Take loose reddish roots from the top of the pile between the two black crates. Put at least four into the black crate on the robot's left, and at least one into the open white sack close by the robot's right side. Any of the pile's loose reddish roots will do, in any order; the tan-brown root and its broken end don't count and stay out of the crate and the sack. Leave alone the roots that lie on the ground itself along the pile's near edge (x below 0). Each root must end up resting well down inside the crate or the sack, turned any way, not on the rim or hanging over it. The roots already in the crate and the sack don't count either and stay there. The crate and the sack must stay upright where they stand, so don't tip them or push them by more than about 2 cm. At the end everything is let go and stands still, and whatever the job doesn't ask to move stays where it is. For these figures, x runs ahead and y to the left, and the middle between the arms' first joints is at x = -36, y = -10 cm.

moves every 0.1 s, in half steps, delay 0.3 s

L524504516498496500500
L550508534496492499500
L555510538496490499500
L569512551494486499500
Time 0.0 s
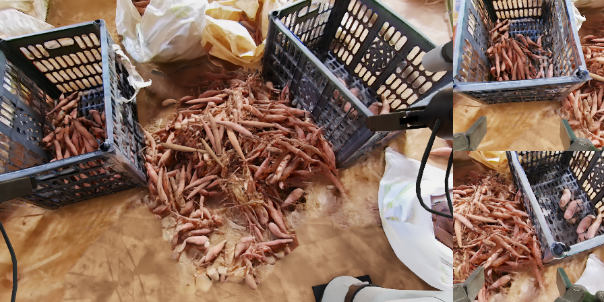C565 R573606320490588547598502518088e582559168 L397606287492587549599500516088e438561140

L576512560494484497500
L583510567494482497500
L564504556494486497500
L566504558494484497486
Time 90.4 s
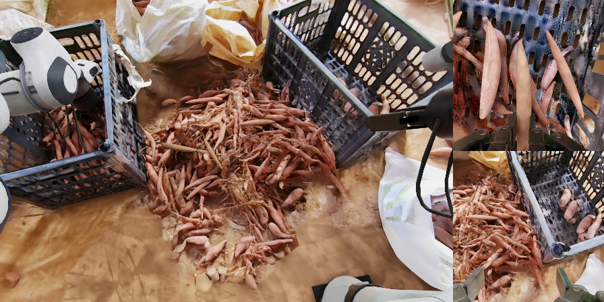C565 R573606320490588547598502518088e582559168 L387683367503600501591497542017e409561262

L490524502501498506490
L490530502501498506490
L490534502501498506490
L490532502501498506490
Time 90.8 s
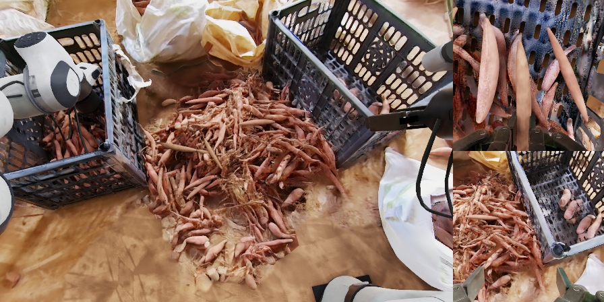C565 R573606320490588547598502518088e582559168 L387685366503600500591497542017e408562263

L487532504501498506490
L487530504501498506490
L487530504501498506490
L487530504501498506490
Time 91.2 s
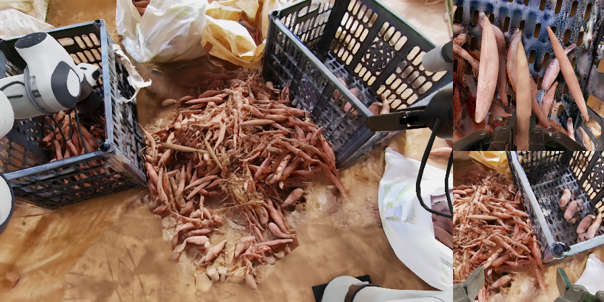C565 R573606320490588547598502518088e582559168 L387685366503600500591497542017e408562263

L487530504501498506490
L487530504501498506490
L487530504501498506490
R474514508498502500500 L487530504501498506514
R449528517496506499500 L487530504501498506511
R447530518496506499500 L487530504501498506511
R429540526496508501492 L490528502501498506500
R420548533495510505492 L490526501499498506500
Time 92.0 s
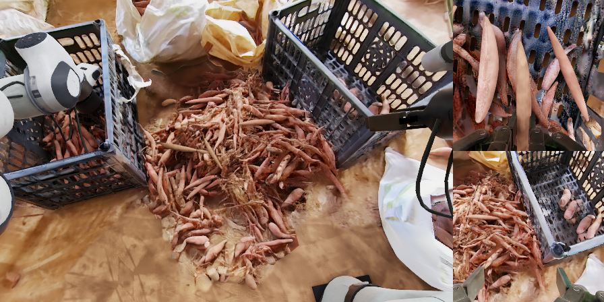C565 R572606320491588547598501518088e582559168 L387685366503600500591497542021e408562263

R416550536493512505493 L490526501499498506500
R410556537491514505487 L490510501499498506500
R406556537491514505487 L490494501499498506500
R406556537489514504488 L490478501499498506500
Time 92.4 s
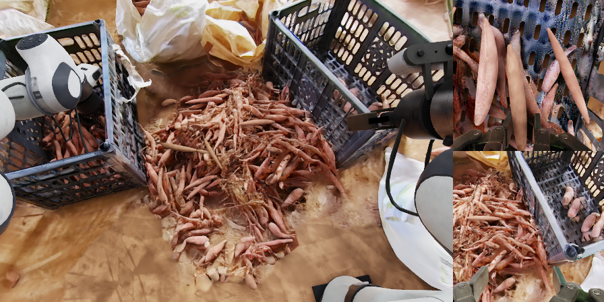C565 R564610322494589546599500514080e581556171 L387686367503600501591497542028e408562263

R404554536489516506488 L490454501499498506500
R403552538489518506488 L490430501499498506500
R403552540489518506489 L490410497499498506500
R401552540487518506487 L493390491497498506500
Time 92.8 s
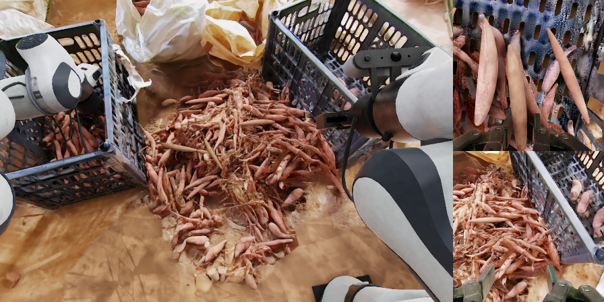C565 R553618325497590543600500507067e578549178 L387686367503600501591497542028e408562263

R403554538487518506487 L494378485495498505500
R405554540487520506488 L496374483495498503500
R432540534491516507500 L496404483495498503500
R436540535491516507493 L498406484495498503500
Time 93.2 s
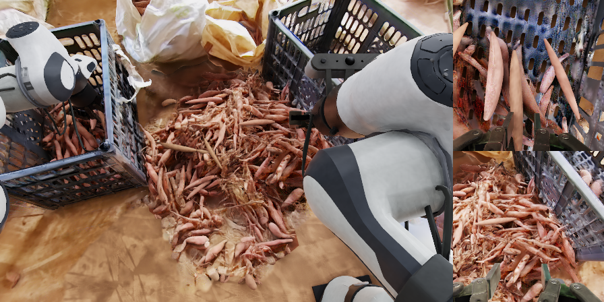C565 R540625328501592539600500498048e574542189 L386677369502600503591497542028e409559261

R434542535491518505493 L498406484495498503500
R424546535489520504493 L498396484495498503500
R437538531491514505500 L500412486
R434542535491514503500 L500406486
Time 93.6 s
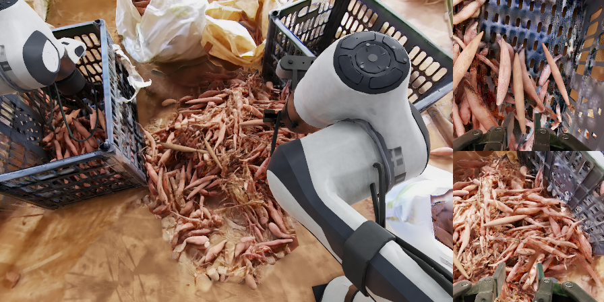C565 R530631331503594535600501491038e570537200 L386663369501600503591498542028e410555257

R436546539491516503500 L500402484
R427550542492518501500 L500392484
R442542536494514501500 L500410484
R436544537493512503500 L500406486
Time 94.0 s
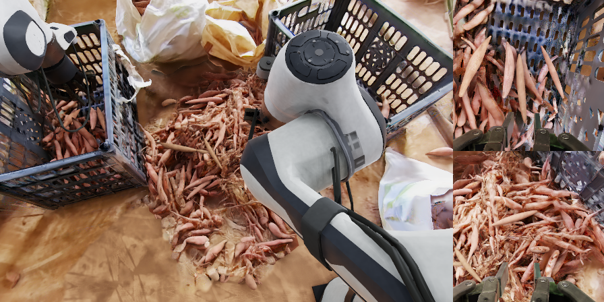C565 R521636333504595530599501483035e565534209 L386652369501600503591498542028e411552254

R434546539491512503500 L500402484
R425550539492514501500 L500394484
R438542533494512501500 L500412486
R432546532491512503500 L500410486
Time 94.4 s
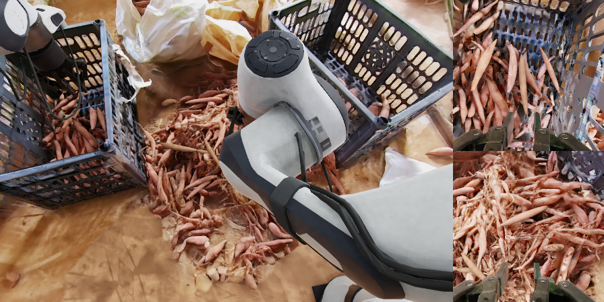C565 R512642336506596527597501476035e562533221 L385641369501600502591498542028e412550252

R431550532491512503500 L500408486
R424554533491514503500 L502404486
R424568533490512502500 L502404486
R429576532490510502500 L502410486
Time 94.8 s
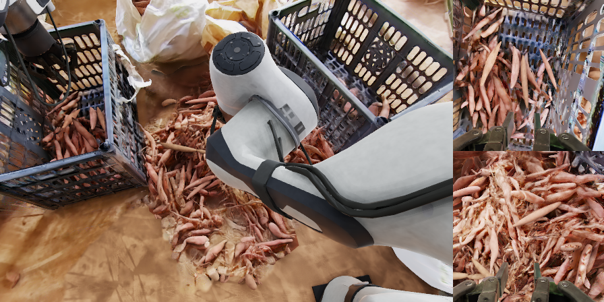C565 R503647340507597524596500471035e562532235 L385629369501600502591499542028e412549251

R439580531490508502500 L500422484
R448568523491506503500 L500438484
R463562517494504501500 L500458484
R476552515 L500472484
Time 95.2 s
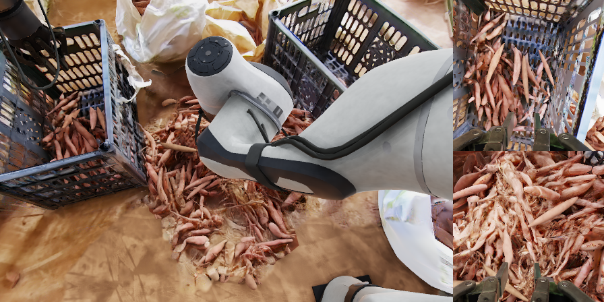C565 R494655344508597522594500466035e562535250 L386618369500600502591499542028e413549251

R486546512 L500480484
R488538510 L500482484
R489534508 L500482486
R487532508 L500484488
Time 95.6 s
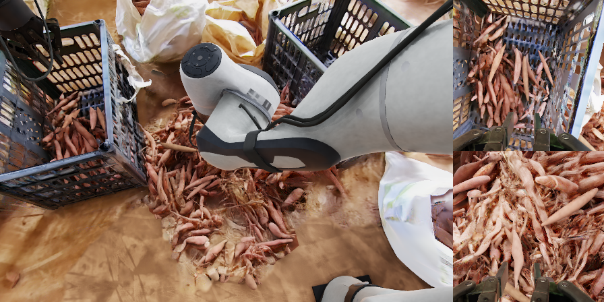C565 R490663346507598519593500464035e563539263 L386614369500600502591499542028e413549251

R487532506 L499486492
R485532506 L499492494
R485532508 L499496496
R485526508
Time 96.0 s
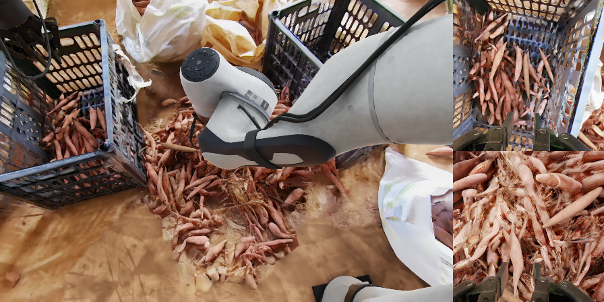C565 R490667347509598518593499463035e563541266 L386612368501600501591499542028e413549251

R485522506
R485518504
R485514504
R485514504
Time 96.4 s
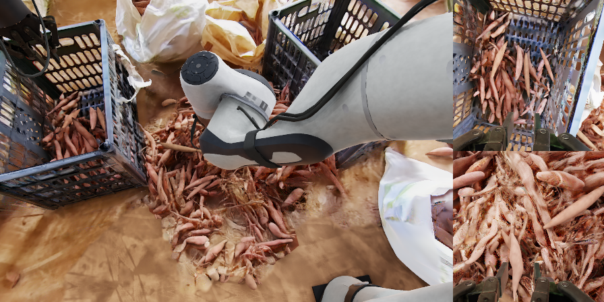C565 R490669347509598518593498463035e562542268 L386611367501600501590499543028e413549251

R485512504
R488512502
R492510501
R496506501
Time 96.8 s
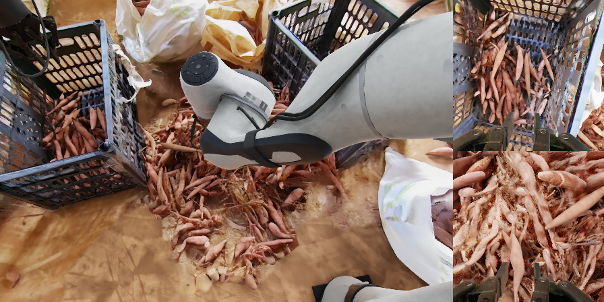C565 R490669348509598518593499463035e562542269 L385611367500600501590500543028e413549251

hold
hold
hold
hold
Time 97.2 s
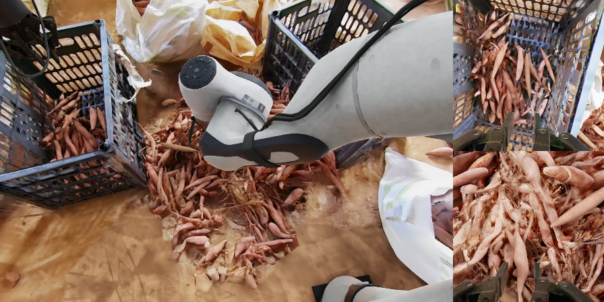C565 R488671348508598518593499463035e562543270 L385611367500600501590500543028e413549251

hold
hold
hold
hold
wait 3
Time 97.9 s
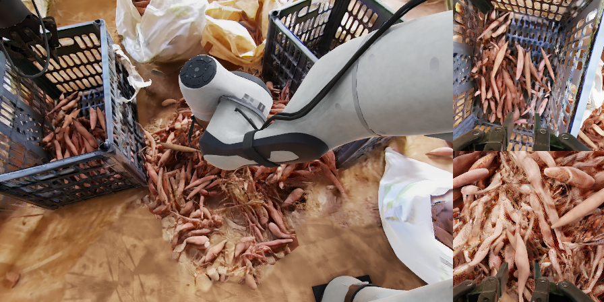C565 R488671348508598518593499463035e562544270 L386612367500600500590500543028e413548250

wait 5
R500508502491500503500
R495518505485500506500
R495520507485500506500
R495524505485498506500
R495526503485498504500
R494528501487498504500
R494526501487500504500
R495524503489500504500
R493524503490498502500
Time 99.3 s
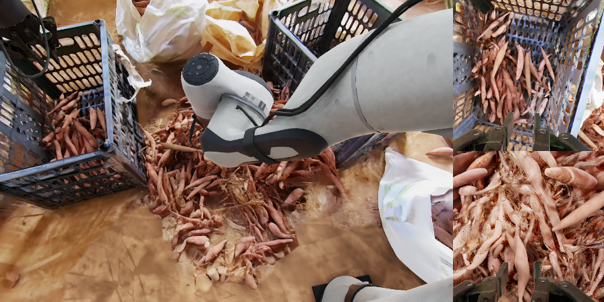C565 R488673349507598517593499463035e562544272 L386612367500600500590500543028e413548250

R493524505491498503500
R493524505491498503500
R493526505491498503500
R491526507493498503500
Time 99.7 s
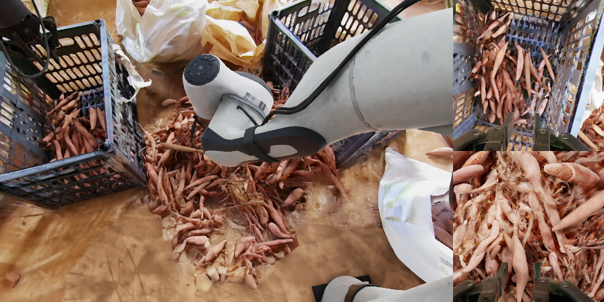C565 R489674349507599515593499463035e562545273 L385612367500600501590500543028e413548250

R491526507493498503500
R489528506493496503473
R489528508495496503473
R489528508495496503475
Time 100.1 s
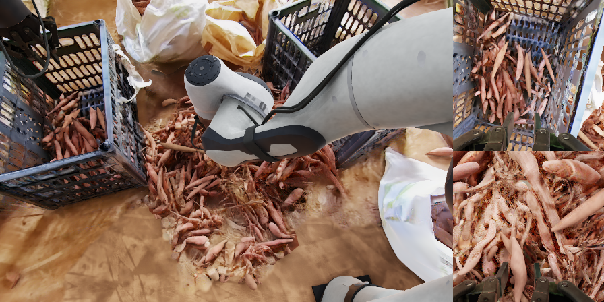C565 R489676349507599514593499462035e562546274 L385612367500600501590500543028e413548250

R495532507494498501488
R495532507494498501480
R495532507494498501480
R495532507493498503480
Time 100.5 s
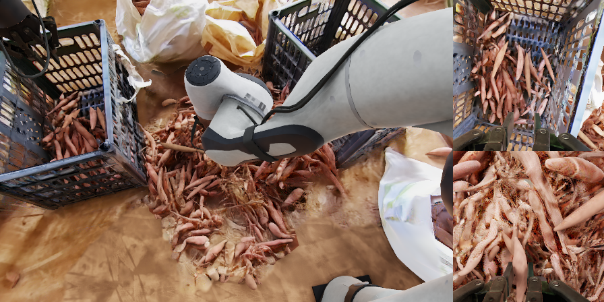C565 R488676349507599514593499463020e562546275 L385612367500600501590500543028e413548250

R495532507493498503490
R495532507493498503490
R495532507493498503490
R495532507493498503490
R495532507493498503490
R495532507493498503490
R494500501493498503490
R495470495493498503490
R502430484493498503490
R510390471494498501490
R537362455
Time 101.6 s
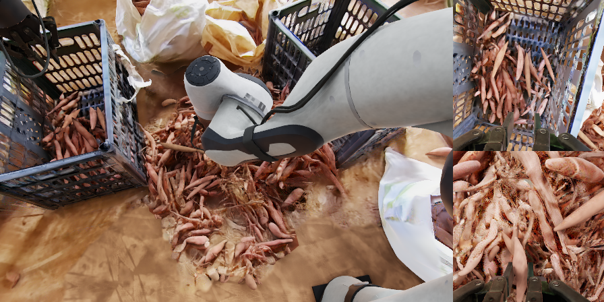C565 R488676349507599514593499463020e562546274 L385612367500600501590500543028e413548250

R561350442
R585354432
R600364426
R602376428
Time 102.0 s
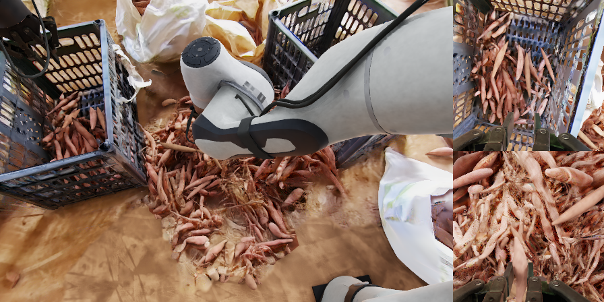C565 R487663347504599512593501463020e562541265 L385612367500600501590500543028e413548250

R597384432
R570422450
R543456468
R519486481
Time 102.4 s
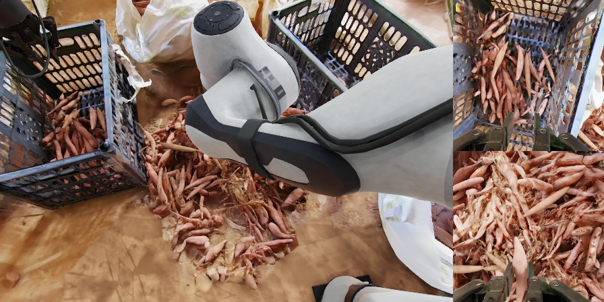C565 R498643338506599512593499463020e562533241 L385612367500600501590500543028e413548250

R506504487493496507490
R499508490493496507490
R497504491493496507490
R497500495495498507490
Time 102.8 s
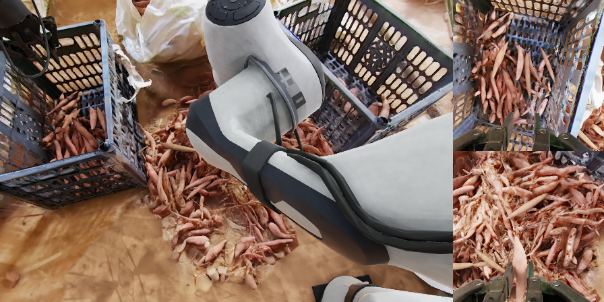C565 R505635334509598515593497462020e561532226 L385612367500600501590500543028e413548250

R496498497
hold
hold
hold
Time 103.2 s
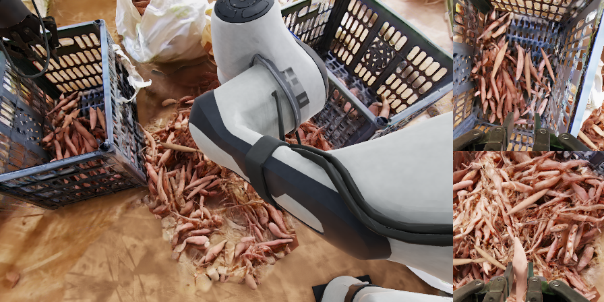C565 R505636333506599512593499463020e561532226 L385612367500600501590500543028e413548250

hold
R524476487
R548452479
R582424466500492498490
R606406455503486496490
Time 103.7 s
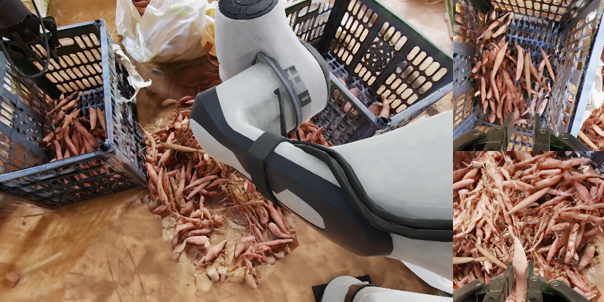C565 R505635333505599511593500464020e561532225 L385612367500600501590500543028e413548250

R609412449503482496490
R603428449503482496490
R592446449503480496490
R568470462500486498490
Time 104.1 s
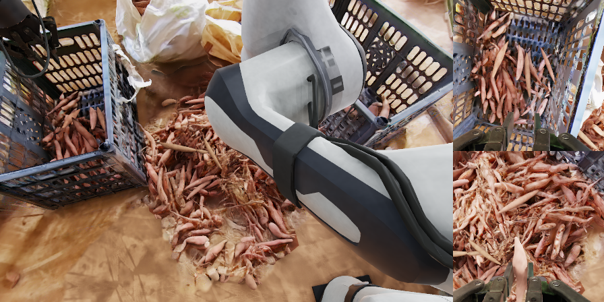C565 R515626330504599509595499468020e562533216 L385612367500600501590500543028e413548250

R568482464500484498490
R572486464498482498490
R583486460496478497490
R569488468498482498490
